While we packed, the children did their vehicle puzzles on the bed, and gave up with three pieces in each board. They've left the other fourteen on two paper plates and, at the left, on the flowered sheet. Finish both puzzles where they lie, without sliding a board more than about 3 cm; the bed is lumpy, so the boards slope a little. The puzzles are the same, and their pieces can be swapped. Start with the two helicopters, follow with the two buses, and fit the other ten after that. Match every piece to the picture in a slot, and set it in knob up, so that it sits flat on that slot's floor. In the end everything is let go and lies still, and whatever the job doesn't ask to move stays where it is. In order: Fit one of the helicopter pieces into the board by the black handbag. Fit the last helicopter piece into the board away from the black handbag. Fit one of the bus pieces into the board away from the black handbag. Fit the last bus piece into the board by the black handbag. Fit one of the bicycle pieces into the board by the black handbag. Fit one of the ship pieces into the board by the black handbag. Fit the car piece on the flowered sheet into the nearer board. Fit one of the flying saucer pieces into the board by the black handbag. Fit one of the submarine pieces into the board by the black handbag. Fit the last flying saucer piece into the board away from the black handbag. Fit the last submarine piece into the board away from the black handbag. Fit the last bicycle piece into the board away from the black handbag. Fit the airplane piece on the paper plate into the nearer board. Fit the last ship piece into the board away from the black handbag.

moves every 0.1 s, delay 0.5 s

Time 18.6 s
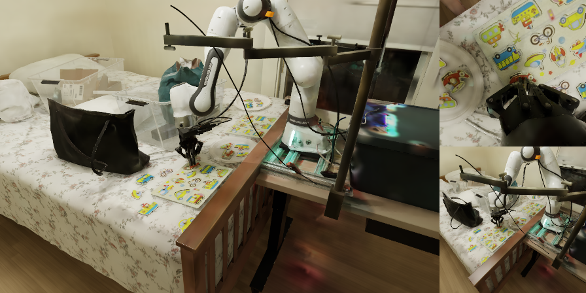C529 R471673520514597480416501446011e530518555

R500499501500500500517
R500499501500500500517
R500495501500500500517
R500490500500500500509
R502480501
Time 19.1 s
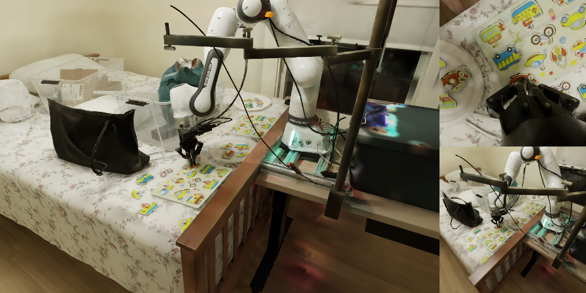C529 R471674520515597480416502446011e530518555

R504470502
R514463507501500500500
R525459512502500500500
R544466522503501500500
